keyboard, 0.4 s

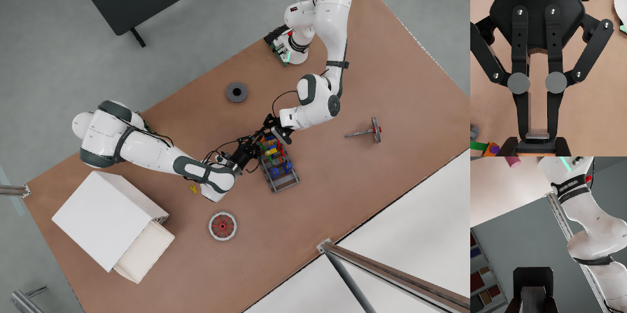R 94 1147 305, 60 14 79, -67 -45 59, 18. L 122 1122 317, -58 82 -2, -66 -45 61, 30. Camera 1466, -1 98 18, 100 1 0

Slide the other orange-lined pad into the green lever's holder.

R> a2 r1 s1 z22 L> d2 s1 l1 x30
